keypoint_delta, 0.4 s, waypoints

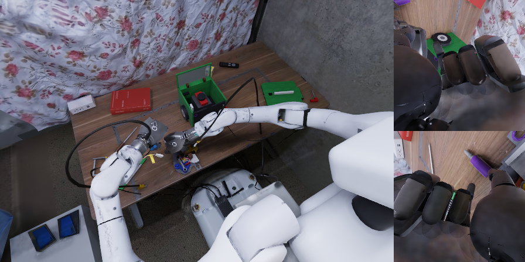R -126 897 441, -29 79 54, 94 13 32, 32, tips -64 -141 232, -63 -183 231, -25 -142 141, -5 -144 132, 11 -151 128. L -161 733 400, -22 92 32, 16 -29 94, 33, tips -71 143 216, -72 187 220, -35 149 126, -22 154 116, -3 163 109. Camera 963, 0 86 51, 100 0 0

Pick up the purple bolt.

R480539497490489509494477527t501499500i500500500l500500500 L500500500502499504500501496t500501500i500500500
